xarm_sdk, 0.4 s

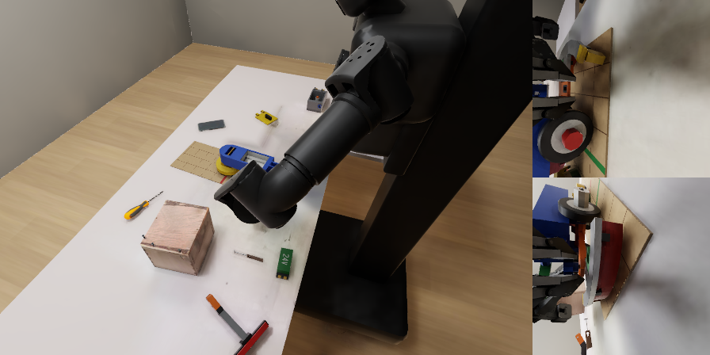R 215 3 69, 64 56 -52, -64 77 3, 23. L 258 60 54, -9 -70 -71, 99 -10 -3, 22. Camera 57 743 851, 21 -65 -73, -95 -31 0
right.set_servo_cartesian([215.2, 3.1, 69.3, 177.0, 58.4, -142.7])
right.set_gripper_position(181)
left.set_servo_cartesian([258.2, 59.7, 54.4, -177.5, 44.5, 86.0])
left.set_gripper_position(174)

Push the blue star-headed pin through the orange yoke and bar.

right.set_servo_cartesian([215.0, 3.0, 67.2, 177.0, 58.3, -142.6])
right.set_gripper_position(282)
left.set_servo_cartesian([258.1, 59.5, 54.4, -177.6, 44.5, 85.9])
left.set_gripper_position(274)
